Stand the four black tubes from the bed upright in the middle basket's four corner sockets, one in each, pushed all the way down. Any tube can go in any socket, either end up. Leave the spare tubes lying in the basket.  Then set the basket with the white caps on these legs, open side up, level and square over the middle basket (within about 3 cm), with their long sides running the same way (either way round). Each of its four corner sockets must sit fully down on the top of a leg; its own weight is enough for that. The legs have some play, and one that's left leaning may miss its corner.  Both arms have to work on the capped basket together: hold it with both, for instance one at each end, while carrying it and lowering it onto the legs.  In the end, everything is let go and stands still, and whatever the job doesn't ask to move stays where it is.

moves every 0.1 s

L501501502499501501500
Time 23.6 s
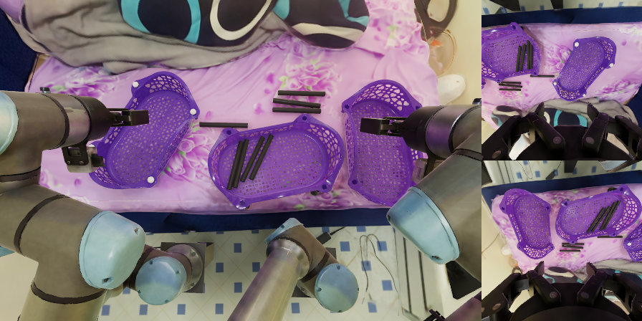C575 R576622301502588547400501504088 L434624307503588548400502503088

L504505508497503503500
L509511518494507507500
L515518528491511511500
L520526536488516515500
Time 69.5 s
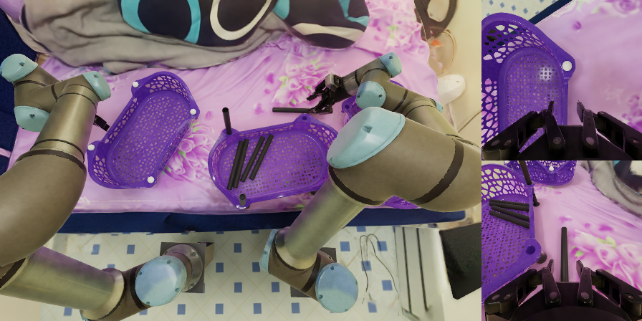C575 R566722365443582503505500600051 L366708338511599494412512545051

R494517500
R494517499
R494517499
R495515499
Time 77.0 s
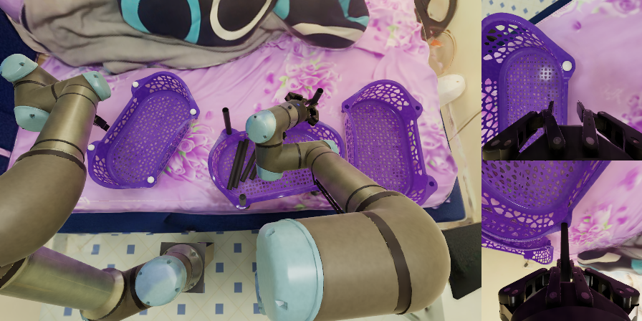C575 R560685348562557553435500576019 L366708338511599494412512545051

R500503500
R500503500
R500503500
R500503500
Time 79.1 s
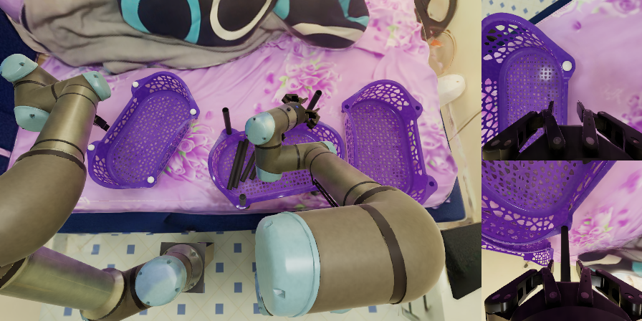C575 R559686347562558553435500576050 L366708338511599494412512545051

R480475482
R479474482
R481475484
R483477485
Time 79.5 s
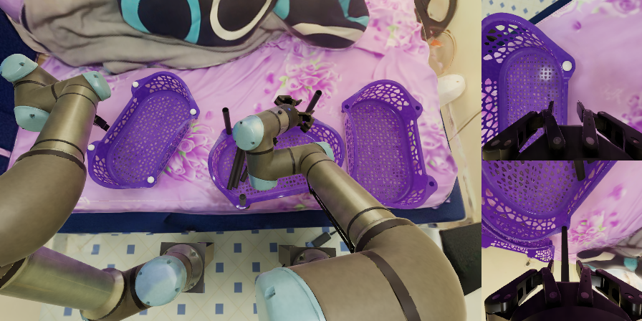C575 R551678341562558553435500576050 L366708338511599494412512545051

R490486492
R495493497
hold
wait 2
R496500503499499500500
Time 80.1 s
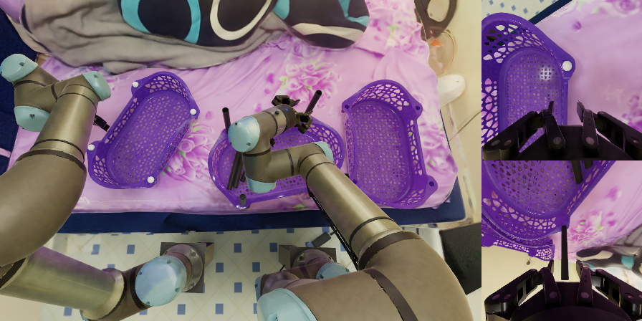C575 R549675339562558553435500576050 L366708338511599494412512545051

R485501510498497503500
R468503520495494506500
R450504528493491510500
R435504532490489512500
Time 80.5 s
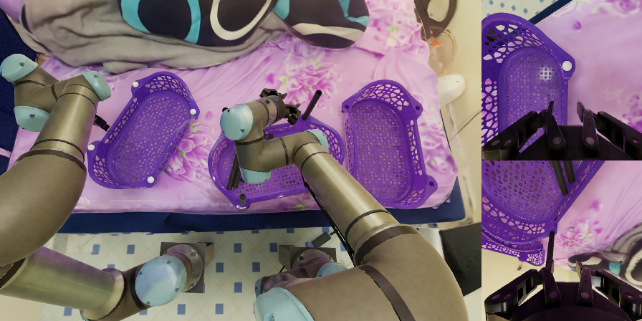C575 R537676347553566554429499570050 L366708338511599494412512545051

R422502530489488514500
R412499525487487516500
R405495515485487517500
R403491505483488517500
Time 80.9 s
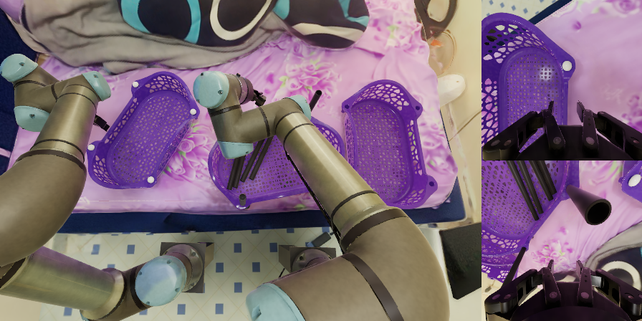C575 R504675355529583547419495559050 L366708338511599494412512545051

R403486494483489516500
R408482485483490515500
R417479477484491514500
R427479474484493512500
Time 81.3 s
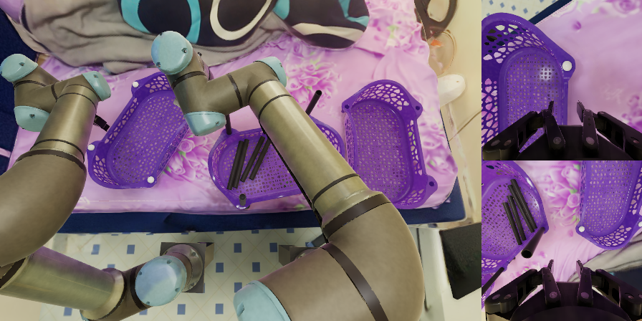C575 R475669351509594533414491551050 L366708338511599494412512545051

R441480473487495510500
R456484477490497507500
R474489484494498504500
R488496494497499502500
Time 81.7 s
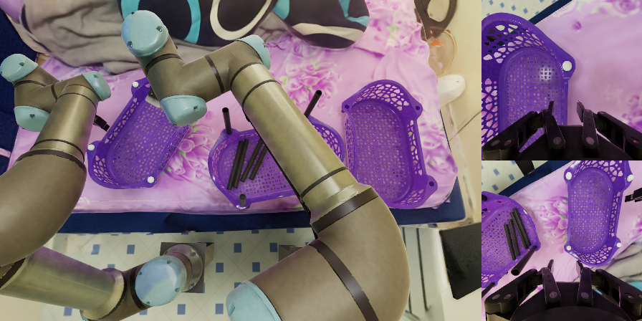C575 R457663342498598519413489548050 L366708338511599494412512545051

R497499499
hold
hold
hold
R483531494496499502500
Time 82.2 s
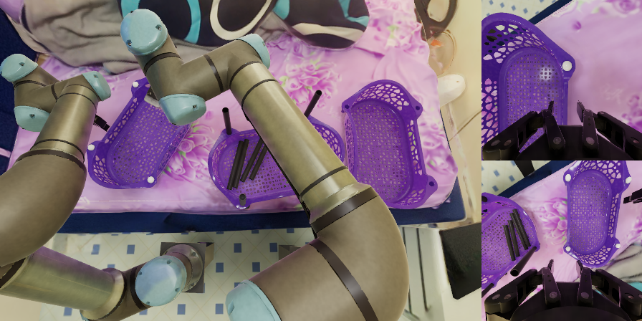C575 R456664342497598518413488547050 L366708338511599494412512545051

R453587478489497507500
R443609468486496508500
R464570476491497505500
R490520492497499501500
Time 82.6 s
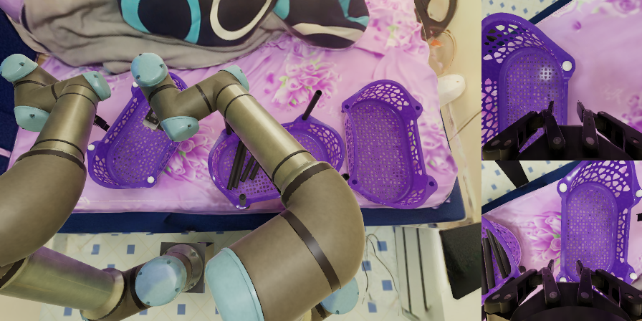C575 R441692334489599506412488545050 L366708338511599494412512545051

hold
hold
hold
hold
R499506501 L501506501
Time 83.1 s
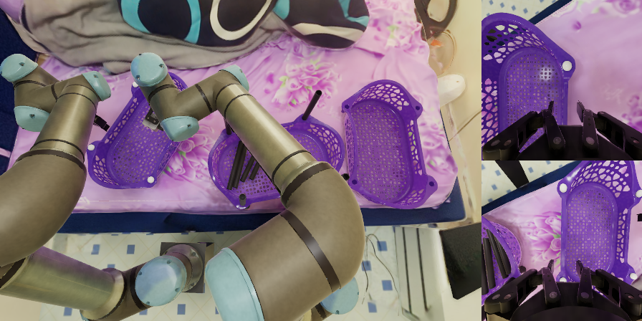C575 R441692334490599506412488546050 L366708338511599494412512545051

R499512501 L502512501
R498517502 L503517502
R499512500 L502511501
R499512500 L502511501
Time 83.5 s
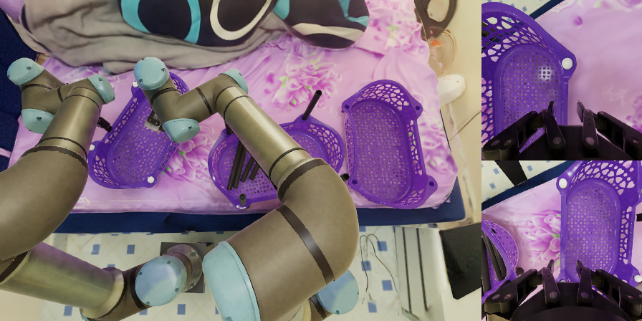C575 R441696335490599506412488546050 L366712339511599494412512545051

R499513500 L502513500
R498517500 L503518499
R498512500 L502512499
R498512500500500500495 L502512499500500500494
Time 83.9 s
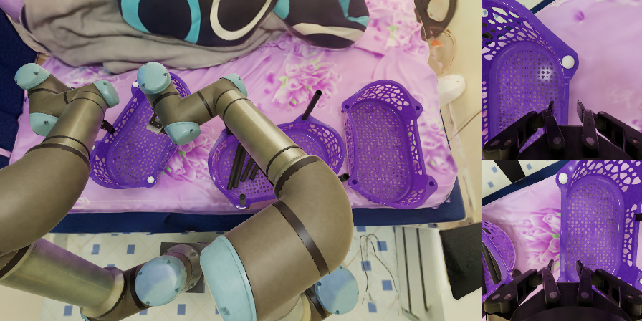C575 R440701335489599506412488546050 L367717338511599494412512545051

R498513500500500500495 L502513500500500500494
R498517500500500500495 L503517499500500500494
R499511499 L502511500
R499511500500500500488 L502510500500500500488
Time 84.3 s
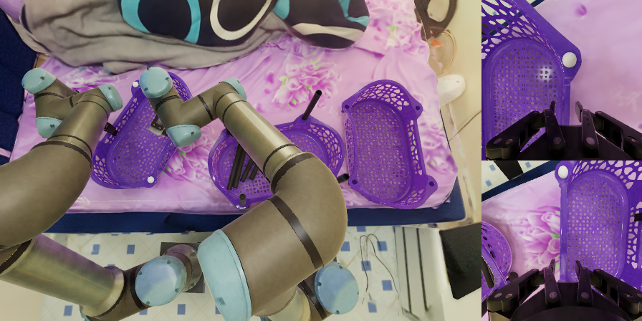C575 R440705335489599506412488546044 L367721338511599494412512545044

R498511500500500500488 L502511500500500500488
R498511500500500500480 L502511500500500500479
R499508499500500500490 L501508500500501500489
R500504499500500500481 L501503500500501500480
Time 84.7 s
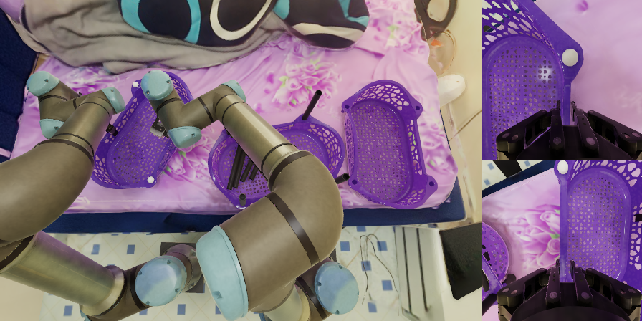C575 R439709335489599506412488546022 L367724338511599494412512545023

R500502499500500500490 L501501500500500500490
R500500499500500500479 L501500500500500500478
R500499499500500500488 L500499500500500500488
R500498500500500500489 L500499500500500500488
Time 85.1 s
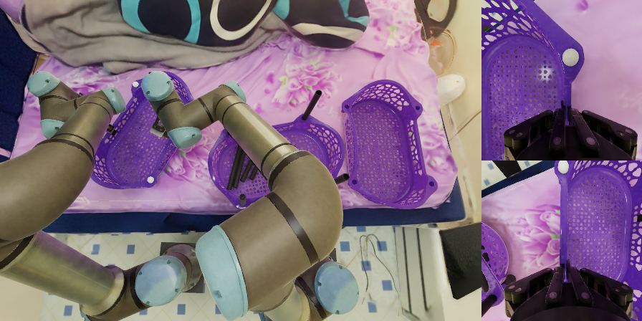C575 R439709335489599506412488546005 L368725338511599494412512546005

L500499500500500500495
R500494500 L500494500500500500495
R500490500 L500490501500500500495
R501479500 L502480501
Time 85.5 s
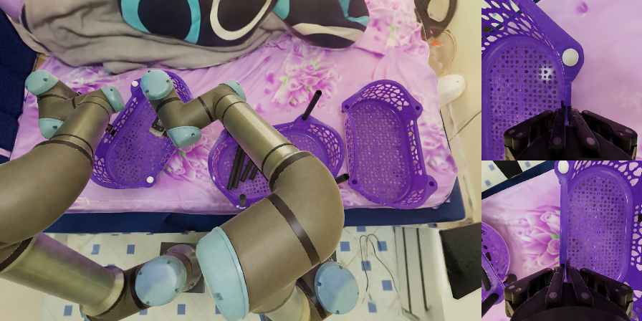C575 R439708335489599505412488546005 L368723338511599494412512546005

R502473499 L503474501
R507455497500502500496 L508457501501502500495
R512444495 L513446501
R518435492500504500496 L519437502501504500495
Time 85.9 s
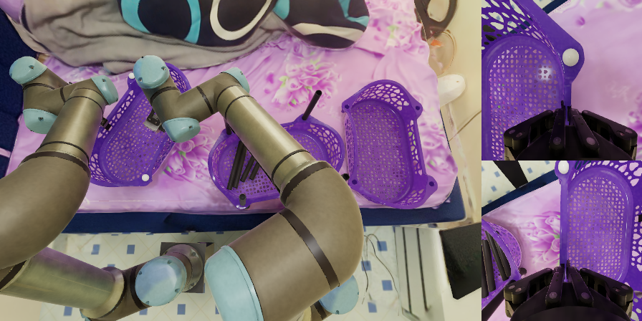C575 R442691333490599505413489548005 L371707338510599494413512547005

R520437491501504501496 L522439501500504500495
R513460493501503501496 L515461501500504500495
R505482498 L506484500
hold
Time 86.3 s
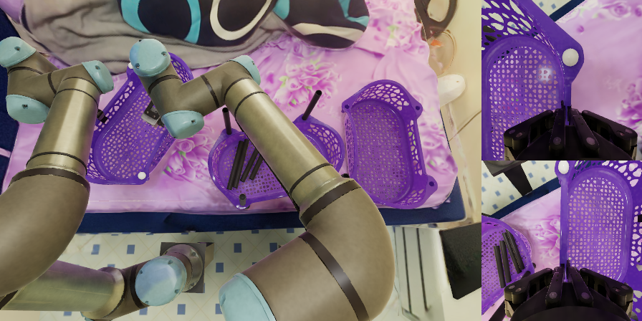C575 R447679331489599506414488550005 L375694338510599494415512551005

hold
hold
R503492499500501500496 L503494500
R507485497 L507487500
R513472494500503500496 L513474501500502500495
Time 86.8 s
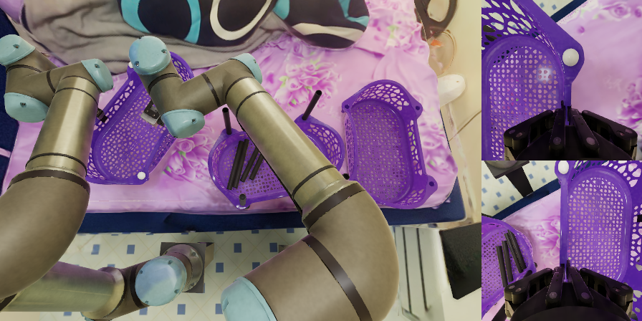C575 R448675331490599506415488551005 L377691338510599493415512551005

R516465493500503500496 L517466501500503500495
R523454489500505500496 L524455501500505500495
R528448486500506500496 L529449500500506500495
R534445483500507500496 L536446501500507500495
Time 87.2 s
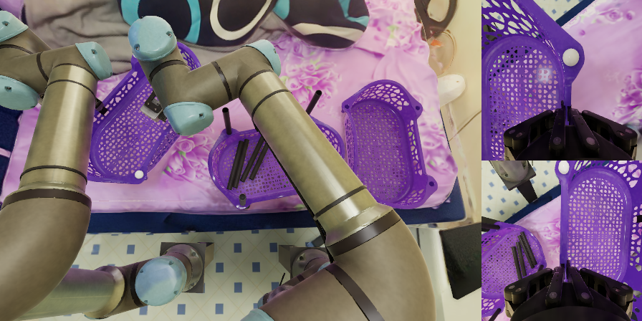C575 R457659326490599506418488556005 L386675338510599492418513556005

R536447483500508500496 L538447501500508500495
R540452481500509500496 L543452501500508500495
R542455479500510499496 L546454501501509500495
R533471483500507499496 L537471500501507500495
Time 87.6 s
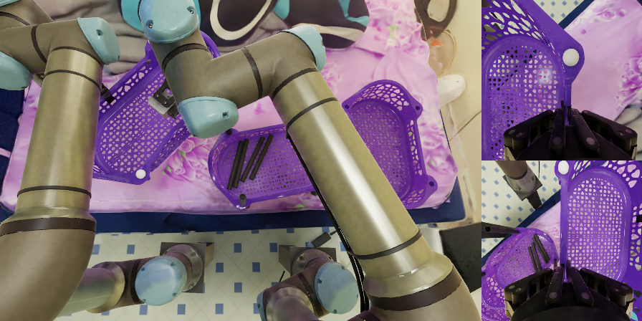C575 R470642319491599507425488565005 L401658338509599491425513565005

R523485488500505499496 L525485500500505500495
R515495493 L516496500500503500495
R515496493500503500496 L516495500
R514496493501503500496 L515495500500503500495
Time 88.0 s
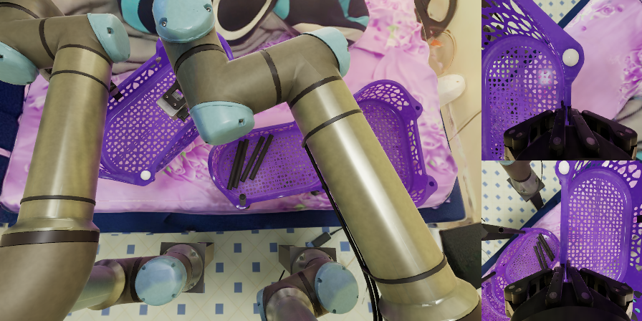C575 R476639316491599508427488568005 L408656338509599491428513568005

R514496492500504500496 L516495500
R514495492500503500496 L516495500500503500495
R514495493500503500496 L515495500501503500495
R514498492500503500496 L515497500500503500495
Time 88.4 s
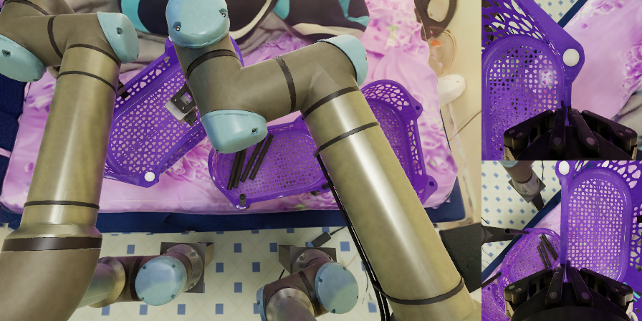C575 R481638314491599508430488571005 L414654339509599491430513571005

R514499493500503500496 L515499500500503500495
R515500492500503500496 L516500500500503500495
R514500492500503500496 L516499500500503500495
R515500492500503499496 L516499500500503500495
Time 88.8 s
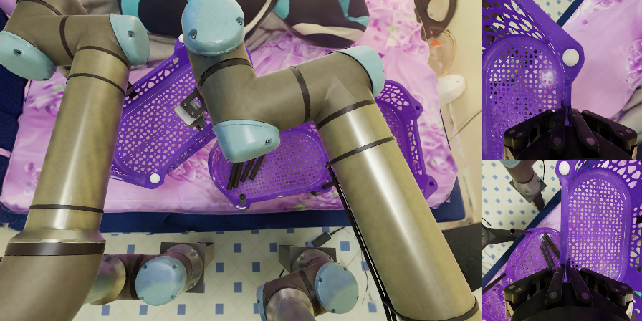C575 R486638311491599509433488573005 L420654339509599490433513573005

R515499493500503499496 L516499500500503500495
R515500493500503499496 L516500500501503500495
R515500493500504500496 L516500500501503500495
R514500492500504500496 L515500499500503501495
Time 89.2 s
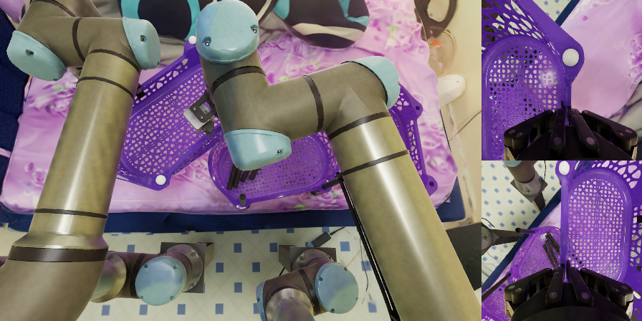C575 R491638308492599509436488576005 L426654339508599490436513576005

R514499492500504500496 L516499500
R514500492 L515500499500503501495
R515500493500503500496 L516499500
R515500493500503500496 L516499500500503500495
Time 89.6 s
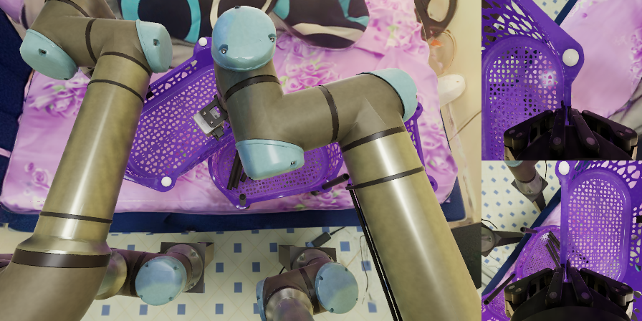C575 R495638306492599509438488578005 L431654338507599490439513578005

R514500492500504500496 L516499500500503500495
R514500492500503499496 L515500500500503500495
R514500492500503499496 L515500500500503500495
R514500493500503499496 L516500500500503500495
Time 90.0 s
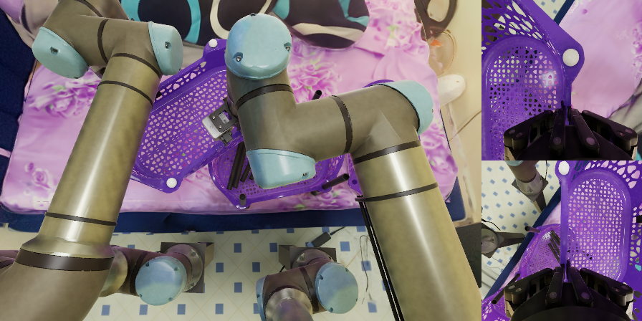C575 R500638303493599510442488580005 L438654338507599489442513580005

R514500492500503500496 L516500500500503500495
R514500493499503500496 L516500500501503500495
R514500493499503500496 L515500500501503500495
R514501493500503500496 L515499500
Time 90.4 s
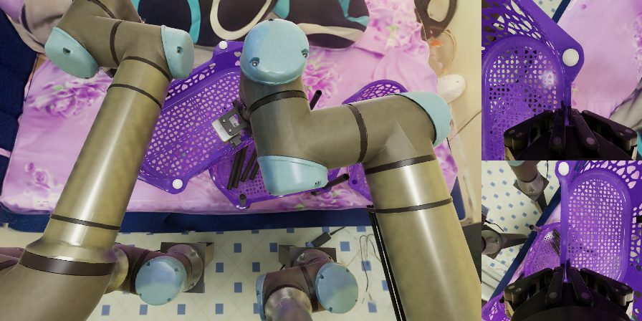C575 R505638301493599510445488583005 L444654338507599489445513583005

R514501492500503500496 L515499500500503500495
R514500492500503499496 L516500499
R513500492500503499496 L515500499500503500495
R514500492500503499496 L516500500500503501495
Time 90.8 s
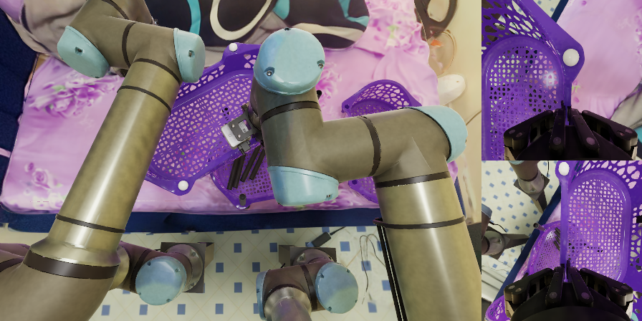C575 R509638299493599510448488584005 L450654338507599489448513584005

R514500493500503500496 L515499500500503500495
R514500493500503500496 L515499500500503500495
R513501493500503500496 L515500500500503500495
R513501493500503499496 L516500501500503501495
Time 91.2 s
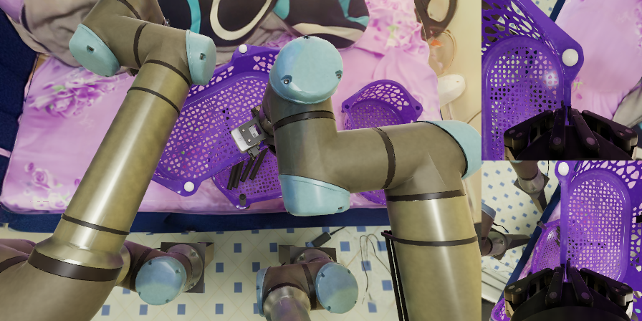C575 R514638296494599511451488586005 L456654338506599489452513587005

R513500493499503499496 L515500501500503501495
R514500492499503500496 L516500500
R514500492500503500496 L515500500500503500495
R513501492500503500496 L515500500
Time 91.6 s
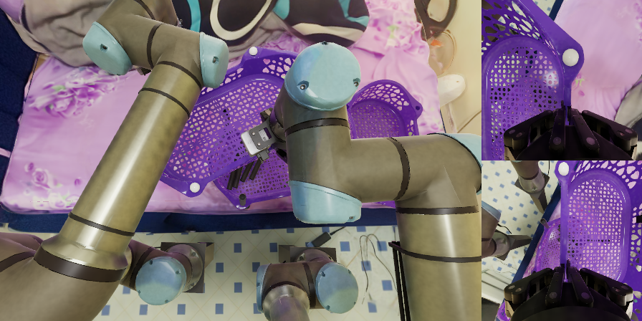C575 R518637294494599511454488588005 L462654337506599488455513588005

R513500493500503499496 L515500500501503500495
R514500493499503499496 L516500500501502500495
R513500493500503499496 L516500500501503500495
R513501493500503500496 L515500500500503500495
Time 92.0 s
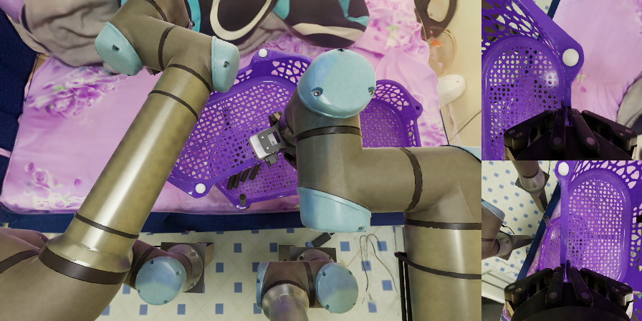C575 R522637292495599511457488590005 L468654337505599489458513590005

R513501493500503500496 L515500501500503500495
R513501493500503500496 L516500501500503500495
R512500492499503499496 L515500500500503501495
R513500492499503499496 L515500500
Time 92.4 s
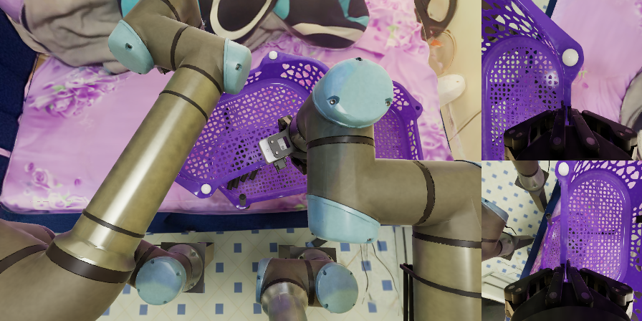C575 R526638290495599511461488591005 L474654337505599488461513591005

R513500493499503500496 L515500500500502501495
R513500493500503500496 L515500500500503500495
R512501493500503500496 L515500500500503500495
R512501493500503499496 L515500500500503500495
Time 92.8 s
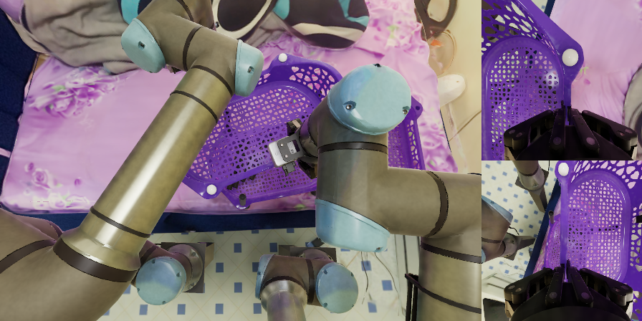C575 R531637287495599511464488593005 L479654337504599488465513593005

R513501493500503499496 L516500500501502500495
R513500493500503499496 L516500500501503500495
R513500493500503500496 L516500500
R512500493500503500496 L515500500500503501495
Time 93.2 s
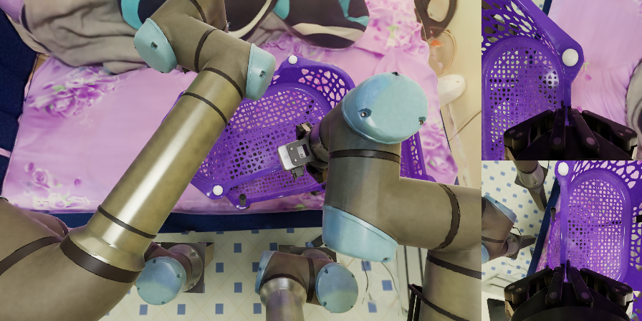C575 R534637286496599512467488594005 L485654336504599488468513594005

R512501493499503500496 L515501500
R512501493499503500496 L515501501500503501495
R512501493499503500496 L515500500500503500495
R512500493500503499496 L515500501500503500495
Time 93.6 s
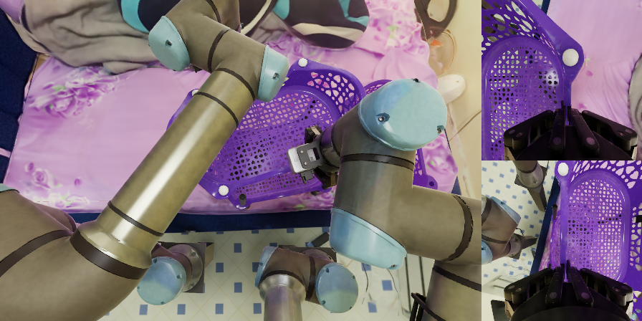C575 R539637283496599511471488595005 L492654336503599488471513595005

R512501493500503499496 L515500500500503500495
R512501493 L515500500
R511501493500503500496 L514500500500502500495
R508500494 L509500501
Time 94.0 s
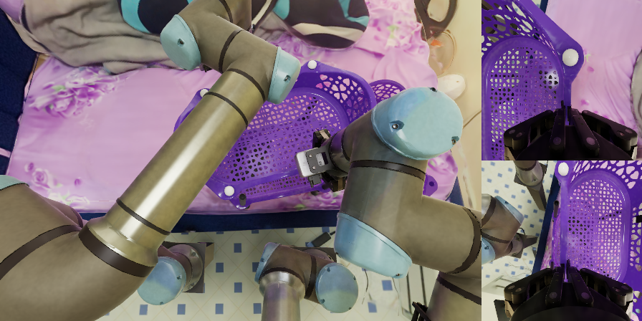C575 R543637281496599512474487596005 L497654336503599487474513596005

R507501495 L508500501500502500495
R507501495499501499496 L508500501
R508501495499502499496 L509500501501502501495
R508501495 L509500500
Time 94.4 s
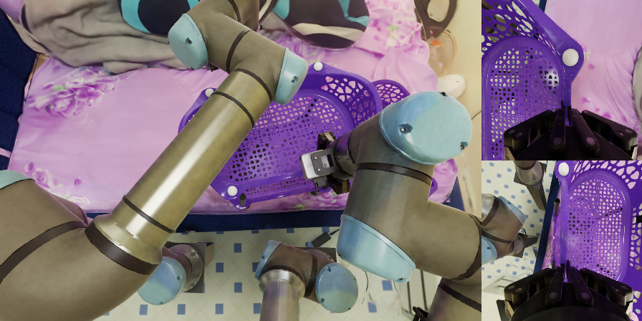C575 R545637280497599512476488596005 L500654336503599487476513596005

R507501495499502500496 L508500501501502501495
R506501496 L507501501
R505500496 L506500501
R505500497500501500496 L505500501
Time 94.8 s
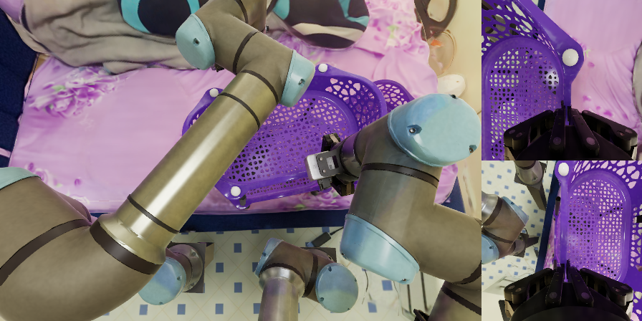C575 R547638279497599512477488597005 L503654335502599488478513597005

R504500497 L505500501500501500495
R504500497 L504500501
R504500497500501499496 L503500501
R504501497 L503500501
